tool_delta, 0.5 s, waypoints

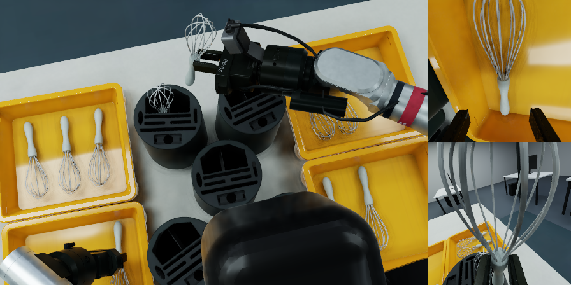R -28 755 340, -96 20 22, 26 21 94, 14. L -242 1013 -34, 25 96 12, -96 26 -9, 62. Camera 1097, 0 97 23, 100 0 0

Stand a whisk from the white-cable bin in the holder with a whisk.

R485457507516492472486 L500500500500500500501
